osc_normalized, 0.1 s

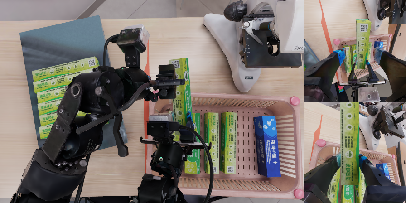R 328 -94 186, 78 -34 -53, -7 -88 47, 27. L 400 -42 263, 28 -49 -83, -10 -87 48, 57. Camera 292 -18 714, 13 -1 -99, -3 -100 0

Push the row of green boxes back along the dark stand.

[0.011, 0.007, 0.000, 0.000, 0.000, 0.000, 1.00, 0.000, -0.016, -0.011, -0.005, 0.009, -0.004, -0.21]
